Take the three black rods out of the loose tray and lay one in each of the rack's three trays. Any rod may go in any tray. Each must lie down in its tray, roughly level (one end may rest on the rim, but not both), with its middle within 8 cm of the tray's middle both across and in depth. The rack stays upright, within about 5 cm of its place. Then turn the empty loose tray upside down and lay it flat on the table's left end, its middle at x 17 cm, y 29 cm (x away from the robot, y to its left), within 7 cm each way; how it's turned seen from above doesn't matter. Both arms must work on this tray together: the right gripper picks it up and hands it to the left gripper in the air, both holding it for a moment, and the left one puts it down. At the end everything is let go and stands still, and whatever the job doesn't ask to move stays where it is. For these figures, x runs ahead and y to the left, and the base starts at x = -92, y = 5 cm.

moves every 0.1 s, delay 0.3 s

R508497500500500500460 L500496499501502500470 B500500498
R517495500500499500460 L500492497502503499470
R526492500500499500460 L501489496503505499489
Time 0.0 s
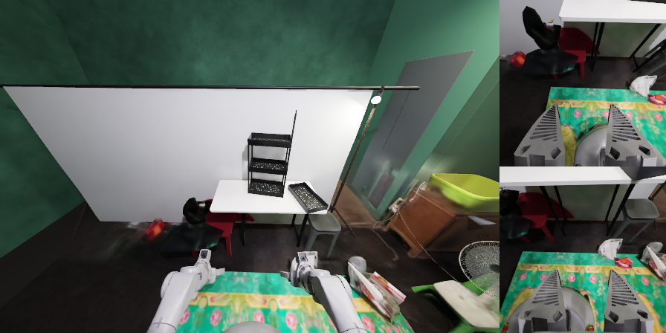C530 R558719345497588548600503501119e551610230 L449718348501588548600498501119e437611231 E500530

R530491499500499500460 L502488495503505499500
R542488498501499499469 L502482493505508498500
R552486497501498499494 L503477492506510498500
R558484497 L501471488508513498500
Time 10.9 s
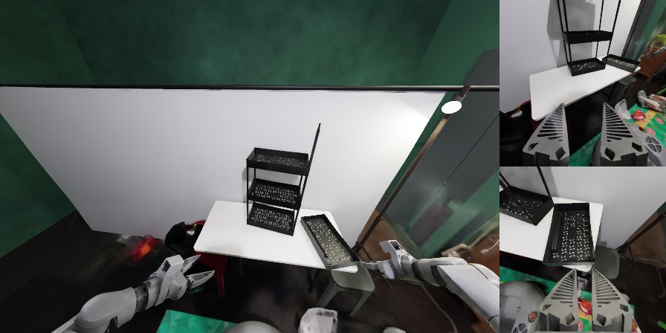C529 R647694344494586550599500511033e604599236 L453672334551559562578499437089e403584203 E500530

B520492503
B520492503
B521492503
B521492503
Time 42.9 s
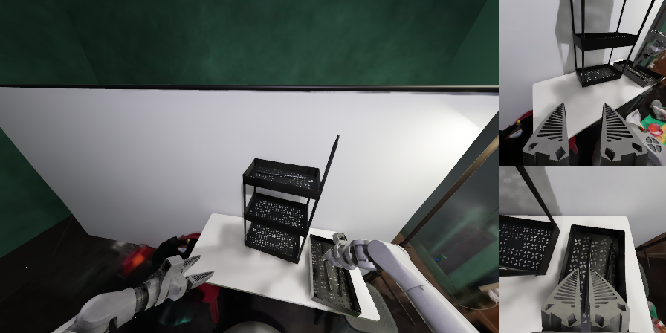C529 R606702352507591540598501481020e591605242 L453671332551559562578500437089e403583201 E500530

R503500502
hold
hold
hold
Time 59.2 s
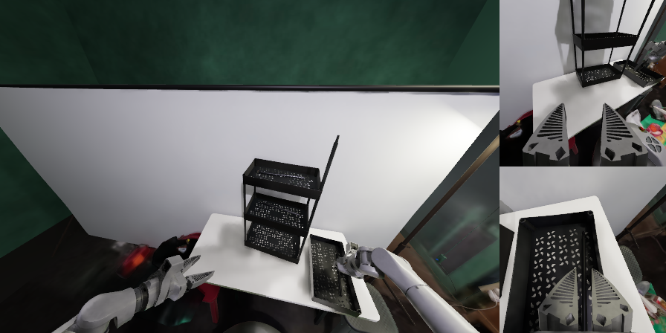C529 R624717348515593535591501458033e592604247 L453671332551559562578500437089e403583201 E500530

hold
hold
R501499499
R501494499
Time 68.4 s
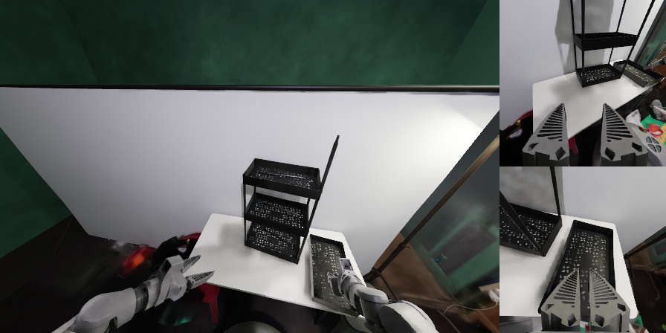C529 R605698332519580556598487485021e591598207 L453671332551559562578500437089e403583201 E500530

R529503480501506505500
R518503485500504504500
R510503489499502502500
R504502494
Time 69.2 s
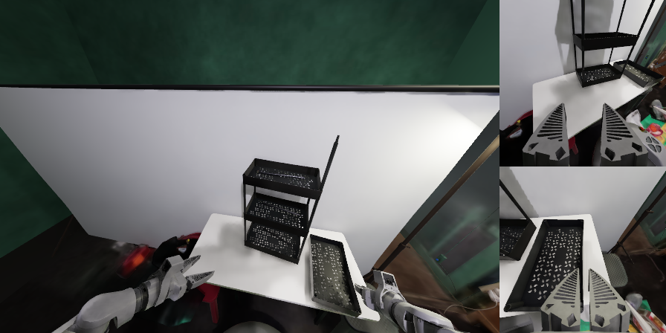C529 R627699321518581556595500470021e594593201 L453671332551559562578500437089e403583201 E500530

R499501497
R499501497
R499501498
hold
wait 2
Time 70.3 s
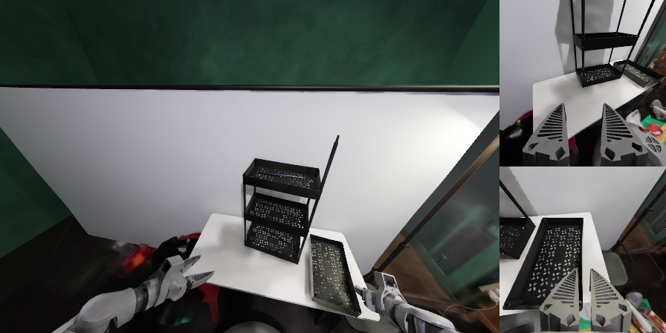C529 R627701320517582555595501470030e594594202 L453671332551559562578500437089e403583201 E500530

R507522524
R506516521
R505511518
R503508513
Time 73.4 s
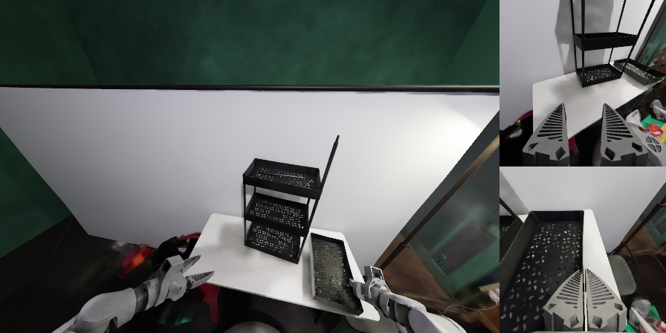C529 R631711332517581556595501469004e593600214 L453671332551559562578500437089e403583201 E500530

R501497494
R499499499
hold
hold
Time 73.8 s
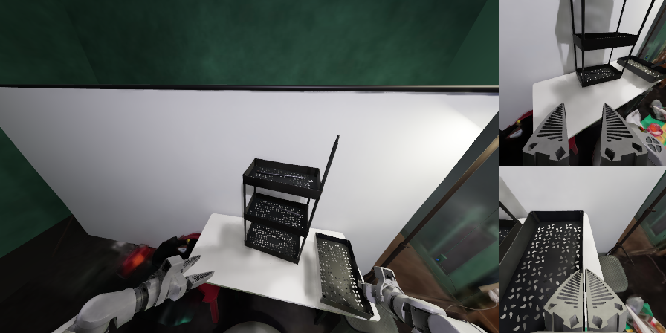C529 R635705327517582555595500469004e596597210 L453671332551559562578500437089e403583201 E500530

R499498501501500502497 L505500501500501501500
R497498502503501504497 L511500501
R495498503505503509497 L524499503501503502500
R492498505507505513497 L535498504502504503500
R488497507511506518497 L548497506504505503500
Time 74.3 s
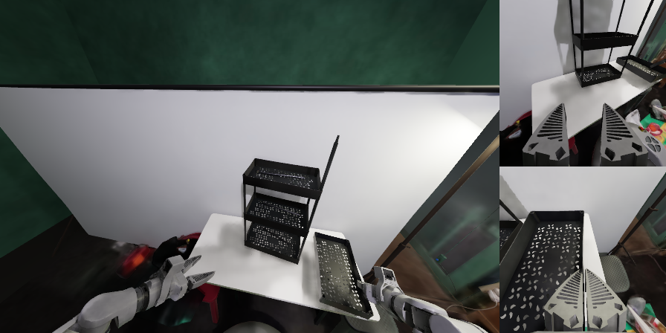C529 R634705328516582556595502470004e596596209 L454671332551559562577500437089e403583201 E500530

R483497508513507522497 L556497506505505502500
R483496508514509523497 L560495505507505501500
R481494511514509523497 L560495504508505500500
R479492512515509523497 L561494503509505499500
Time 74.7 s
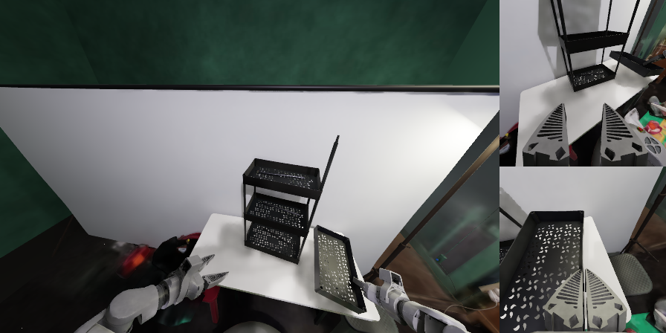C529 R629704331502576565590528466004e594597209 L472671332553559560573504432089e405587204 E500530

R479491513516510523497 L560495502510505498500
R478491512515510524497 L561495500511506495500
R477490513515510524497 L561495498511506494500
R475488513515510523497 L560494496510506492500
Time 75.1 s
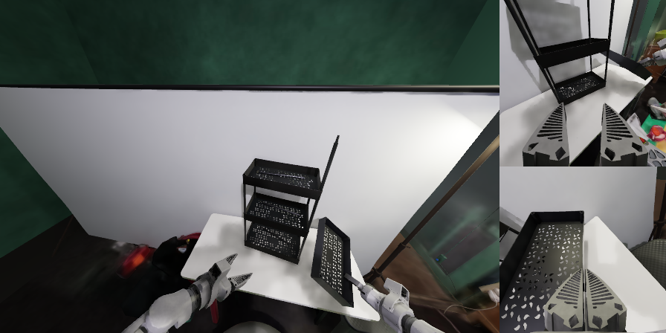C529 R620702334488561578573558465004e589601211 L494671332557554562568511427089e410593207 E500530

R472488513515511524497 L561493495510506490500
R470487513515511524497 L560492494510507488500
R469486513514511523497 L560490492509507485500
R471486512513510521497 L554488491507508484500
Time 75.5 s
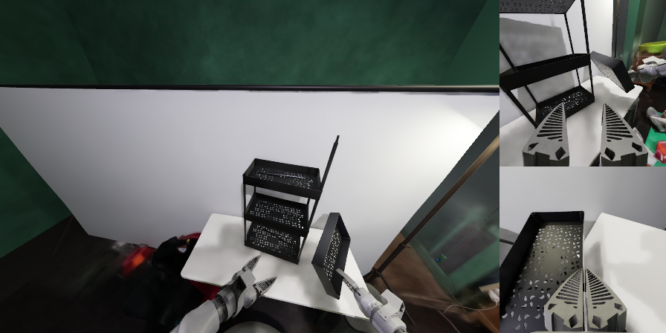C529 R609697338484534592539588474004e580606219 L524669329569537562562516423089e418600213 E500530

R473487511511508519497e479506528 L549485491505509482500
R478489510508507515497 L539486493502508484500
R482490509507506512497 L530486495501508486500
R489492506505504508497 L520489497500506490500
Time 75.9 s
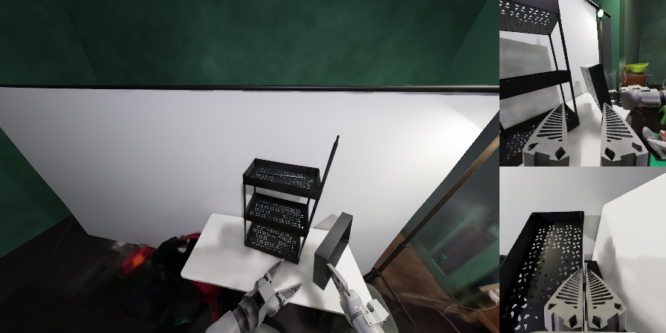C529 R598691342491512599507599489004e571610229 L548666323581515556555511417089e428607225 E500530

R494494505503503505497 L511492500500503494500
R497496503502501503497 L506495500500501497500
R499497501 L503497500
R501498502 L501498500
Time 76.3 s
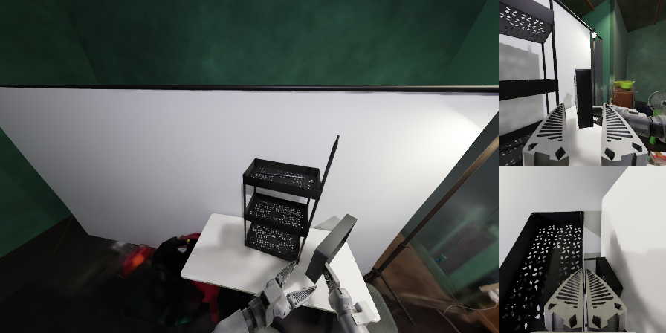C529 R592689345496503600492600497004e566611235 L558662320588501548548502412089e436610237 E500530

R500498501 L501498500
R500498501 L501498500
R499498501 L501498500
R499498501 L501498500
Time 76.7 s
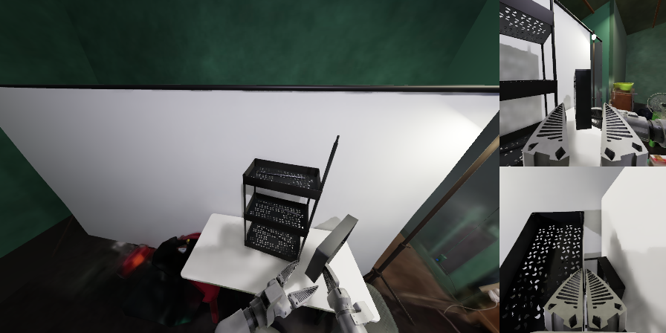C529 R592688345497502600490600498004e566611236 L559662320588499548548502412089e437610239 E500530

L501498500
L501498500
hold
hold
hold
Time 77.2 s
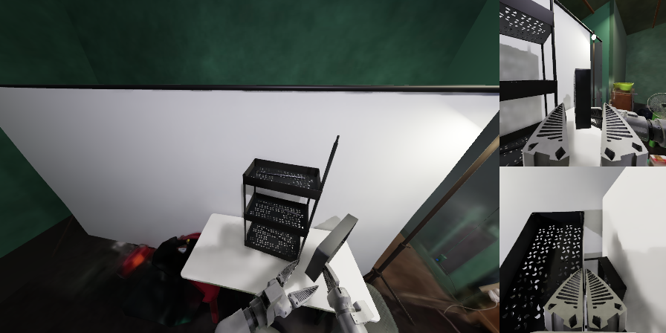C529 R592688345497501600490600498004e566611237 L559662320588499548548501412089e438610239 E500530

hold
L505499502
L510499505
L520499511
L529500516
L530499517
L526499516
L518500512
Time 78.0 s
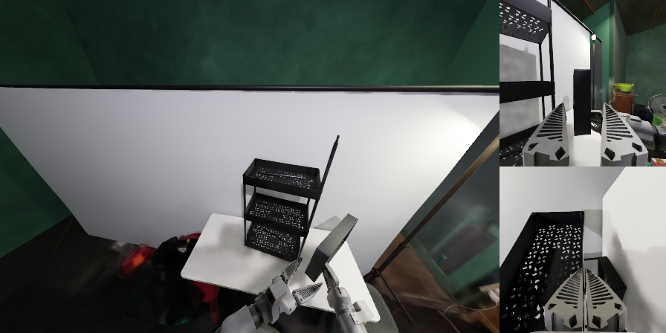C529 R591688345497501600490600498004e566611236 L565661322588499548548501412089e441611242 E500530

L512499508
L506499504
L502500502
hold
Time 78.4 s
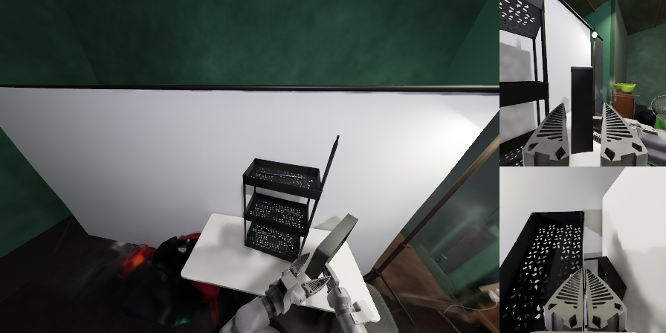C529 R591688345497501600490600498004e566611236 L574661327588499548548501412089e448611249 E500530

hold
L500500500501500501460
L500500500501500501460
L500502499500500501460
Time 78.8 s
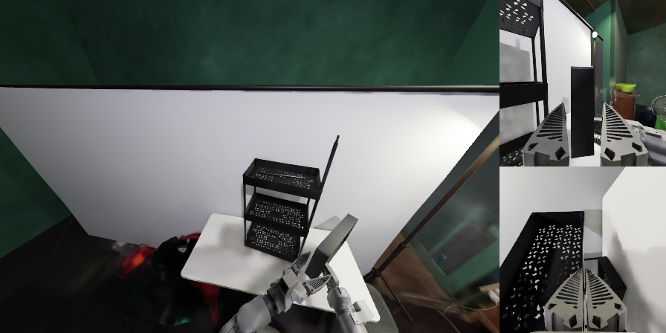C529 R591688345497501600490600498004e566611236 L575661328588499548548501412089e450610250 E500530

L499503499500500501460
L499503499500500500460
L499503499500500500460
L500503500
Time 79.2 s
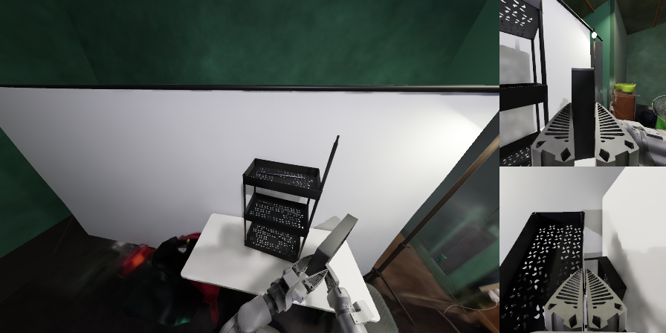C529 R591688345497501600490600498004e566611236 L575660328588498548548502412053e450610250 E500530

L500503500
L500502500
L500502500
L499502500
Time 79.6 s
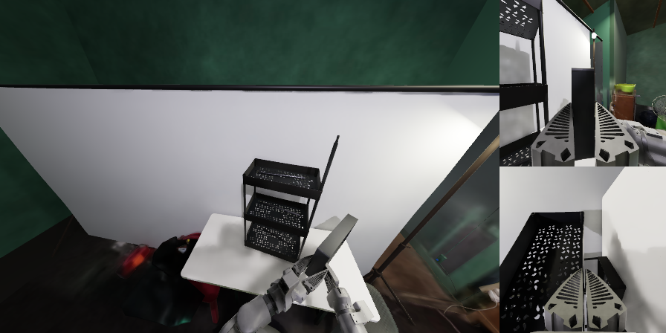C529 R591688345497502600490599498004e566611236 L575660328588498548548502412053e450610251 E500530

L499502500
L499502500
L499502500
L499502500
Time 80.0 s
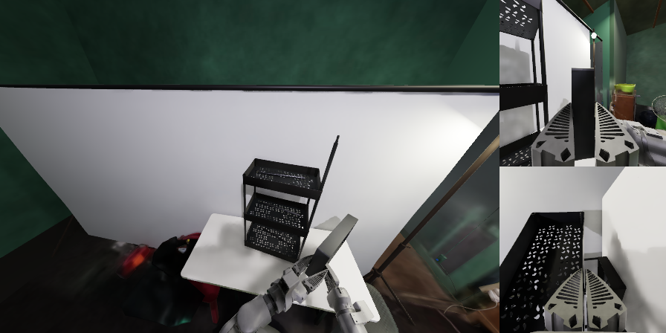C529 R591688345497502600490599498004e566611236 L575660328588498548548502412053e450610251 E500530

L499502500
L499502500
L500502500
hold
hold
L500502500
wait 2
R500500500500500500532
R500500500500500500532
R500501495500500500521
R501501490 L500497501
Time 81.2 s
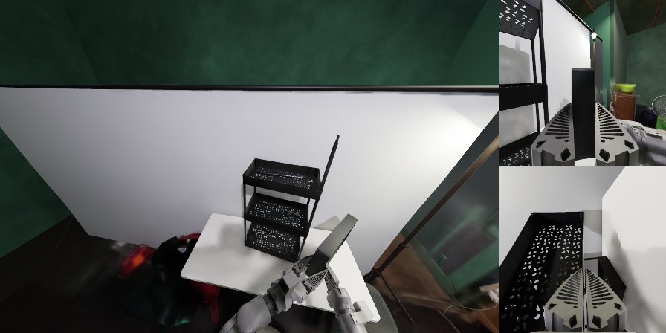C529 R591688345497501600490600498009e566611236 L575660328588498548548502412053e450610251 E500530

R501503476 L500497500
R501503465 L500497500
R503504456498501500500 L500498500
R506503452
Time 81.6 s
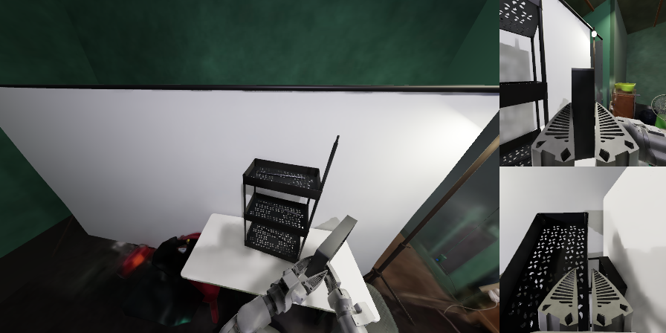C529 R591687343497500600490600500035e566611234 L575661328588499548548502412053e450610251 E500530

R513501454499505500500 L497499495501501500490
R520499459499508500500 L494499490502502500490
R521499468499508500500 L486499476503505501490
R520499474499508500500 L480499465505507501490
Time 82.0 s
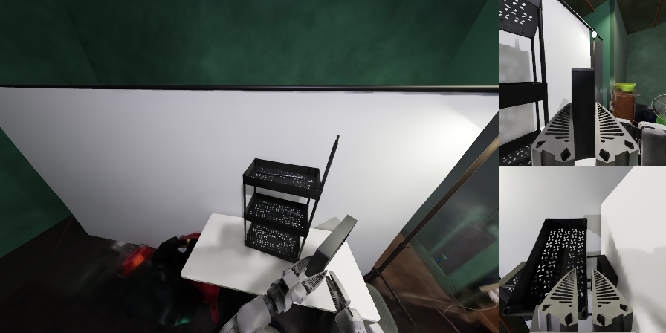C529 R593686327498500600491600499035e565610224 L575661328588499548548502412053e449610250 E500530

R515499482499506500500 L467502457506507502490
R509501487498504501500 L459501452507506503490
R505503493 L452503452507505505490
R502504496 L449503453506504505490
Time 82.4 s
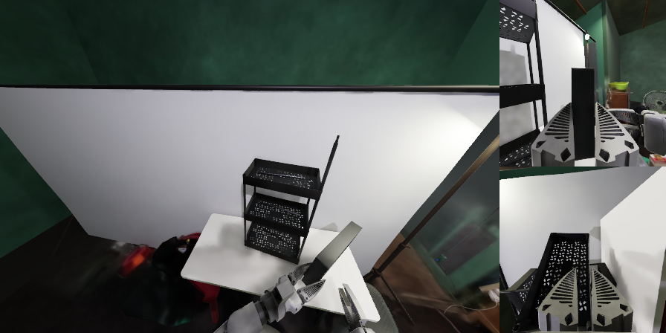C529 R601684316509500600491600501035e563608216 L568661318591498542542507409053e442610245 E500530

R502504497 L445502458506502506490
R502504497 L443503461506500507490
R502503498 L441502466506497508490
R502503498 L440502468506497508490
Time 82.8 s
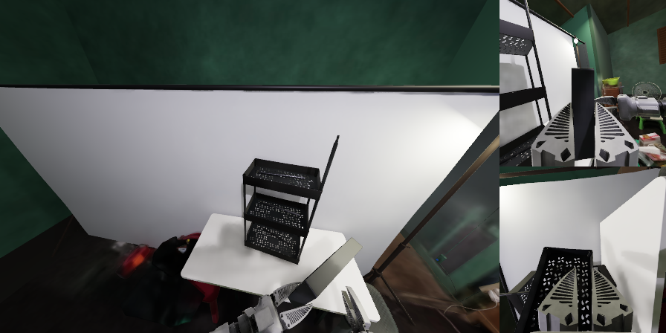C529 R602684314511501599490600500035e561607214 L549662302593500536536518408053e426607233 E500530

R502503498 L439501472506496508490
R502504497 L438502476506494509490
R501504497 L438502480505493509490
R501504498 L439502483505493510490
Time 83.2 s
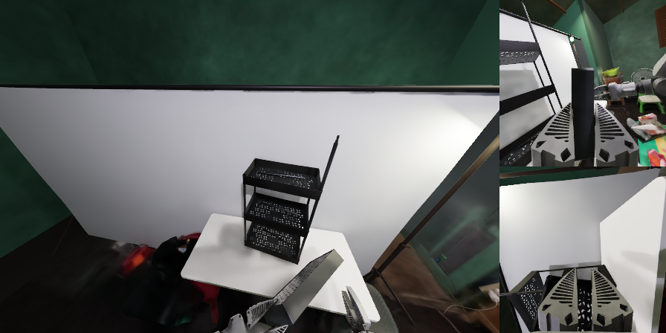C529 R602684314511501599490600500035e561607214 L527663292591506540537530412053e411599221 E500530

R502503498 L438502489506491511490
R502503498 L439502492506490510490
R501503498 L439503498506490511490
R501503498 L439505503506490512490
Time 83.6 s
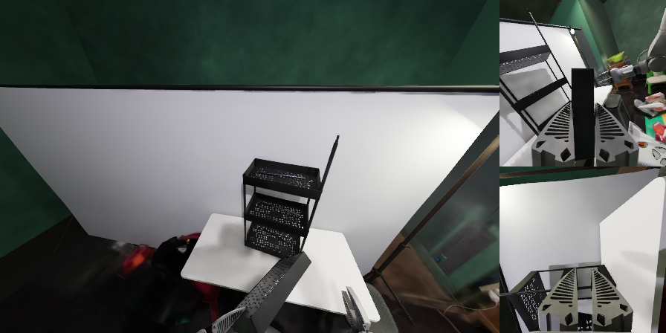C529 R602684314511501599490600500035e561607214 L500664287585515551541544420053e401586209 E500530

R502504498 L440507510506489513490
R502504497 L441508515506488514490
R502504498 L443508522507488515490
R502503498 L445509528507489515490e500495494
